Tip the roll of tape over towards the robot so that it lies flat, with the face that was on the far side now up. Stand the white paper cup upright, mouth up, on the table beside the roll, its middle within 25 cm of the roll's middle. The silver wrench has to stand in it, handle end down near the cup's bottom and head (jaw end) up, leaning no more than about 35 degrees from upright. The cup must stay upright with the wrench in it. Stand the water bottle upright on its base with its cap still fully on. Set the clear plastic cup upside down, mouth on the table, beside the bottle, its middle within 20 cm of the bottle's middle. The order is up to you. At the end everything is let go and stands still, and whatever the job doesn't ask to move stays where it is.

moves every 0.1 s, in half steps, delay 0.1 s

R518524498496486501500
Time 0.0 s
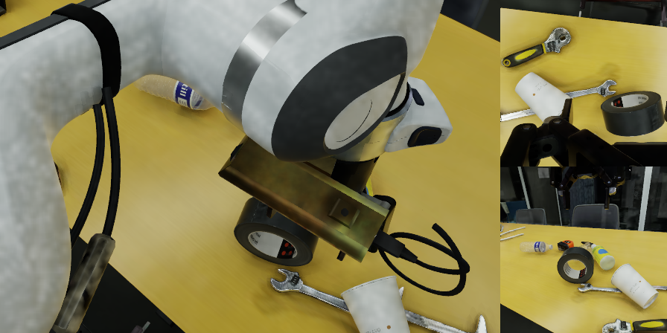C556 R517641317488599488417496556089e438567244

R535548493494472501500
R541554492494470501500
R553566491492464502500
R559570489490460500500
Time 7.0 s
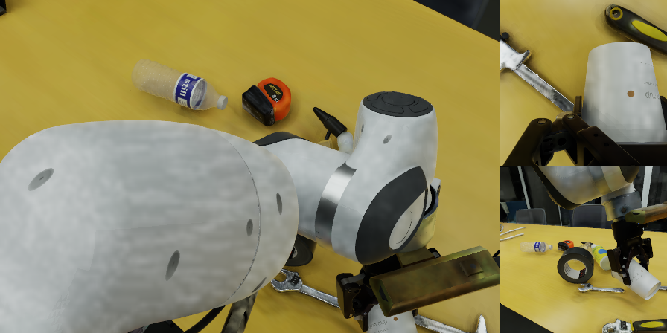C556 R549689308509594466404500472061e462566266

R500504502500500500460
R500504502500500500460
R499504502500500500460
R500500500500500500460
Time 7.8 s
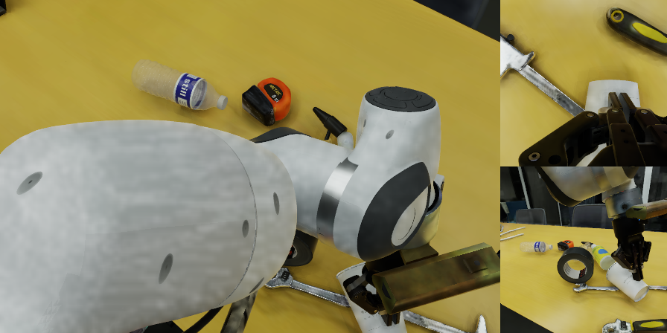C556 R550687308510594466404500472000e461566265

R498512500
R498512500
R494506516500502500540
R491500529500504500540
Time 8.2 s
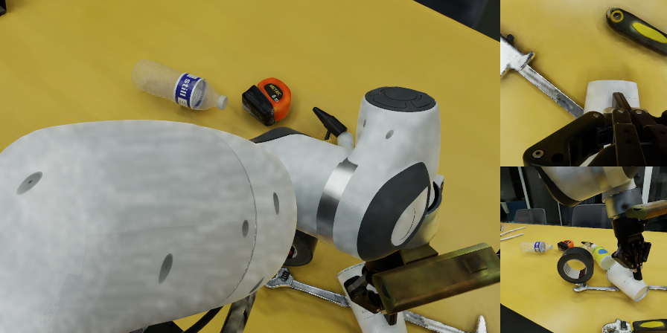C556 R549687309510594466404500472008e461566265

R489496538500506500540
R490494542500508500540
R493492539498508500540
R499490531498508500540
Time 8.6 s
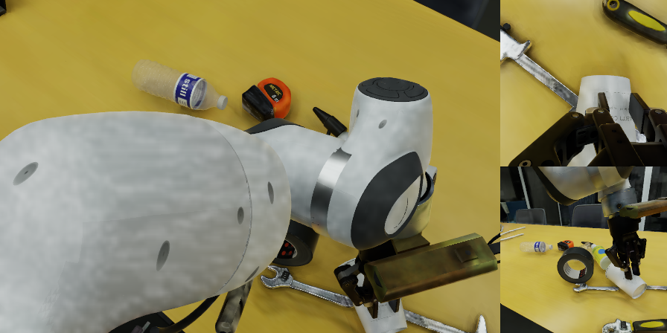C556 R547687314509594467404499473042e462566266

R504488526498508499540
R508486523498508499540
R508484523498508499534
R507482521498506499526
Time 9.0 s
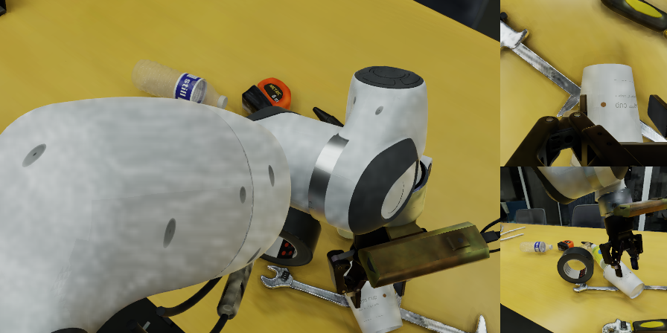C556 R546687316508594467403499474072e462567268

R508484517500506498517
R509486510500506498509
R508488506500506498500
R509488504498506499500
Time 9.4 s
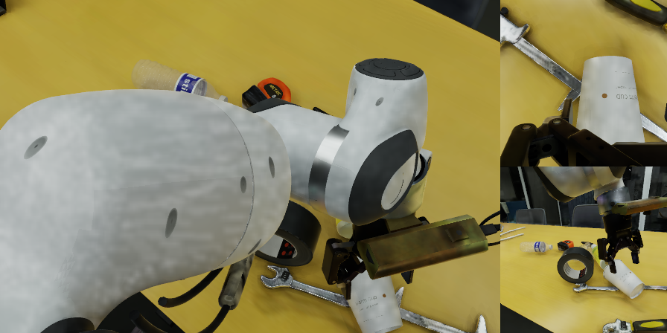C556 R546687318507594467403499475089e462567268

R509488504497506497500
R509488504
R509490504
R507494502
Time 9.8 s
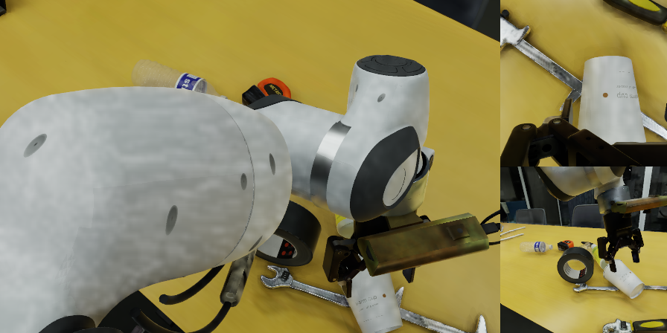C556 R546685318507594466403499477089e463567269

R504498501
hold
hold
R503500497
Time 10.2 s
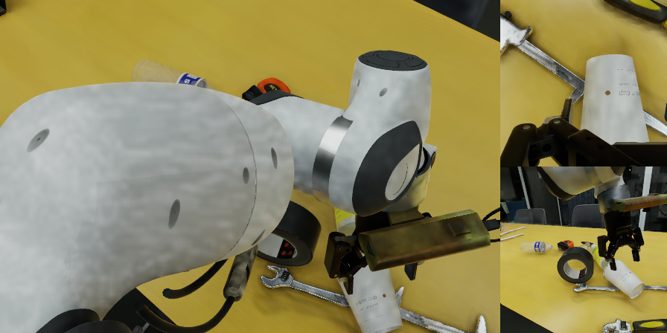C556 R547685319507594466403499478089e463567269

R503498495
R503498497
R503498497
hold
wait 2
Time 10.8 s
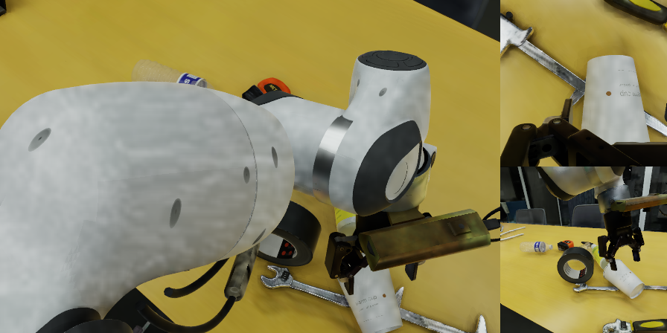C556 R547685319508594465403500477089e464567270

hold
R497524503
R496550509502498500500
R498570507
R499584504
R500576500
